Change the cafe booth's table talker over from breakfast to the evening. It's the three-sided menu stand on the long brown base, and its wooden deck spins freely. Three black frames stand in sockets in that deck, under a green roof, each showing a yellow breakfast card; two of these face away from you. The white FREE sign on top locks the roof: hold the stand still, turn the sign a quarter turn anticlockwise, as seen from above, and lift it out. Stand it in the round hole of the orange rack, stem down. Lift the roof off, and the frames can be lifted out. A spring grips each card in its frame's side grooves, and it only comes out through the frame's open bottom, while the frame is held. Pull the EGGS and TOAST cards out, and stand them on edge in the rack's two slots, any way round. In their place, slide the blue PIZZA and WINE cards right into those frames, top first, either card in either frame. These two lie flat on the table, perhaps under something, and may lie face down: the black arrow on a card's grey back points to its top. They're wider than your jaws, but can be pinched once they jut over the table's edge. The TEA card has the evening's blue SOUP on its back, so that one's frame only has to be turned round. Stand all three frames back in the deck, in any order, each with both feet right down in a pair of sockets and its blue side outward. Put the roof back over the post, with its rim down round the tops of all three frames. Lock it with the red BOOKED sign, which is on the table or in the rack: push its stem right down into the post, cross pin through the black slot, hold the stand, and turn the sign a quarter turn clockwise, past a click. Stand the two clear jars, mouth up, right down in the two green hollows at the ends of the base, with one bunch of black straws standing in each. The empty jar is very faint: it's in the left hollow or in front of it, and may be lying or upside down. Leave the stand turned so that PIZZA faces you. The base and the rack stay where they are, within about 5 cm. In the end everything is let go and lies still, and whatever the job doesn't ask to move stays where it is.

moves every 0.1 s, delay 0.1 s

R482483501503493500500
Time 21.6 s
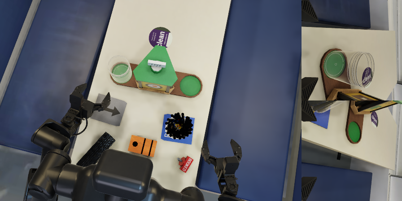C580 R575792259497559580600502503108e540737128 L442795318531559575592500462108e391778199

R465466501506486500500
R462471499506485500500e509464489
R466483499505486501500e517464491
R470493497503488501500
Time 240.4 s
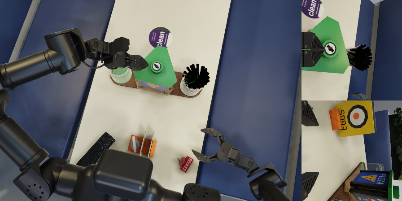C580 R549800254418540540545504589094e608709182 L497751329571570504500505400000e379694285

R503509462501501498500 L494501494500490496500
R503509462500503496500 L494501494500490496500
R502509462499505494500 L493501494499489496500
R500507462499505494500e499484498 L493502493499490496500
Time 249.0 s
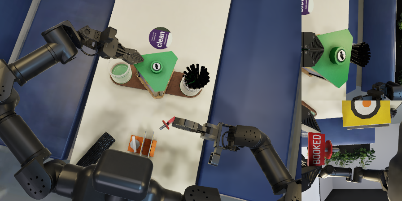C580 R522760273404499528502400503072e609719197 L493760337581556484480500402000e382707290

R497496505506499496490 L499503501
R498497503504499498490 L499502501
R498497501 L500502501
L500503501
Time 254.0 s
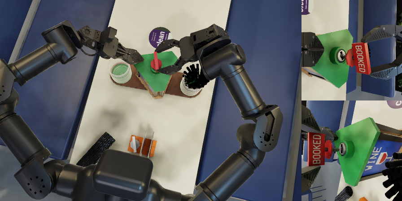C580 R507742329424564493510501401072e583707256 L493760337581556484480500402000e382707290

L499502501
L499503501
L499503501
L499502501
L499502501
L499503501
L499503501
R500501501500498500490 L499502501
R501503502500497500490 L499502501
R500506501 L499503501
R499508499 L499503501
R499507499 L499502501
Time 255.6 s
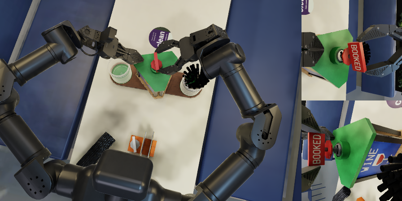C580 R508745329424564491513501401072e583707256 L493760337581556484480500402000e382707290

L499502501
L499503501
L499503501
L499502501
L499502501
L499503501
L499503501
R501504500 L499502501
R501508500 L499502501
R500509500 L499503501
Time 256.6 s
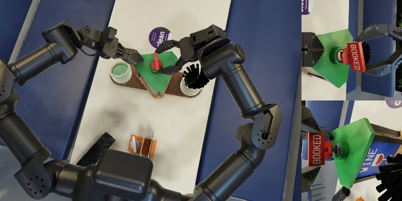C580 R508746329424564491513501401072e583707256 L493760337581556484480500402000e382707290

R500508500 L499503501
R501506500 L499502501
R501506500 L499502501
R501507500e501496499 L499503501
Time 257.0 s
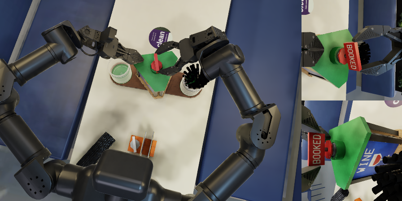C580 R508749329424564491513501401072e583708256 L493760337581556484480500402000e382707290

R500507500e501495499 L499503501
R501503500 L499502501
L499502501
L499503501
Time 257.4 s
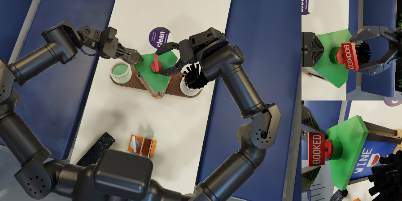C580 R508750329424564491513501401072e584707255 L493760337581556484480500402000e382707290

L499503501
L499502501
L499502501
L499503501
L499503501
R500500500500507499490 L499502501
R500500500500514499490 L499502501
R500500499501517500490 L499503501
R500500499501517500490 L499503501
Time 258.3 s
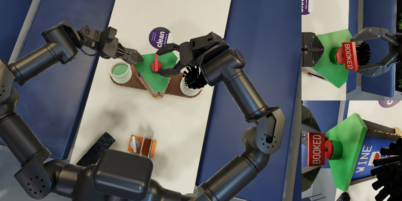C580 R508750329423564501499501400072e587706252 L493760337581556484480500402000e382707290

R500500499500516500490 L499502501
R500500499500516499490 L499502501
R500499499500517499490 L499503501
R500499499500517500490 L499503501
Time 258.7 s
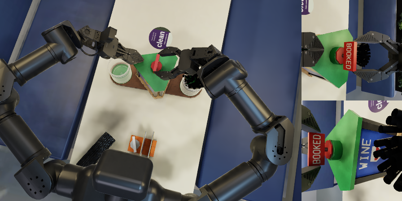C580 R508750330427564523471501404072e594705245 L493760337581556484480500402000e382707290

R500500499500516500490 L499502501
R500500499500516500490 L499502501
R500499499501516500490 L499503501
R500499499501516500490 L499503501
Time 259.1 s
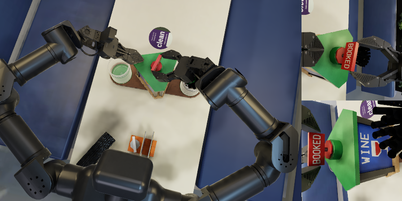C580 R508750330435564540449501414072e596706241 L493760337581556484480500402000e382707290

R500500499500517500490 L499502501
R500500499500516500490 L499502501
R500499499500516500490 L499503501
R500500499500517500490e499510502 L499503501
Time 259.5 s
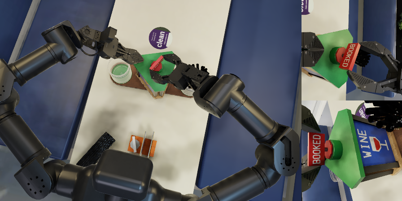C580 R508750330445564553431501427072e597707240 L493760337581556484480500402000e382707290

R500500499500516500490e499511503 L500502501
R499500499500516500490 L500502501
R499500499500516500490 L499503501
R499500499500516500490 L499503501
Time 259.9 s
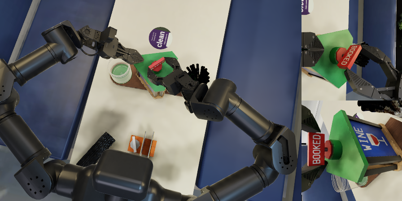C580 R508750329460564565415501447072e597710240 L493760337581556484480500402000e382707290

R499500500500516500490 L499502501
R499500500500517500490 L499502501
R499500499500517500490 L499503501
R499500499500516500490 L499503501
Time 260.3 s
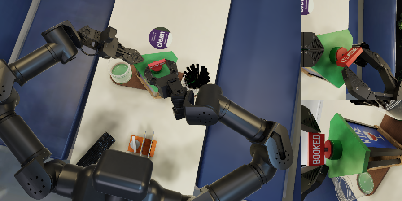C580 R508750329477564573405501469072e595712243 L493760337581556484480500402000e382707290

R499500500500516500490 L499502501
R499500500500517500490e486514516 L499502501
R499500500500510500490e490511510 L499503500
L499503500
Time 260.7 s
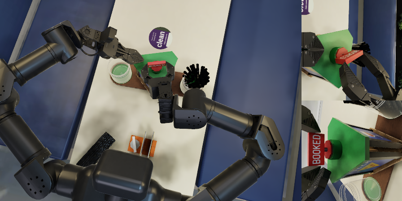C580 R508750329495564576400502492072e591715248 L493760337581556484480500402000e382707290

L499502501
L499502501
L499503501
L499503501
L499502501
L499502501
R500500500500500500524 L499503500
R500500500500500500524 L499503500
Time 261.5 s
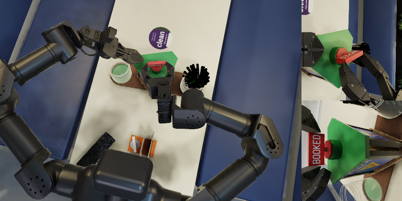C580 R508750329495564576400502492073e590716249 L493760337581556484480500402000e382707290

R499499500500500500521 L499502501
R499499499500500500510 L499502501
L499503501
L499503501
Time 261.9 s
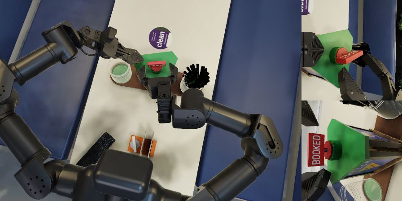C580 R508751329496565576400502493094e590716249 L493760337581556484480500402000e382707290

L499502501
L499502501
R500489488 L499503501
R501480477 L499503501
R502481484 L499502501
R505480485 L499502501
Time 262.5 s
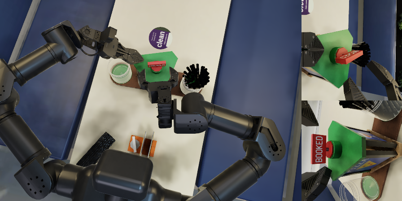C580 R508746323495565576400502492094e592714247 L493760337581556484480500402000e382707290

R510476480 L499503501
R508479486 L499503501
R509479487 L498502498500495501500
R511478483e512482483 L498502496500492501500
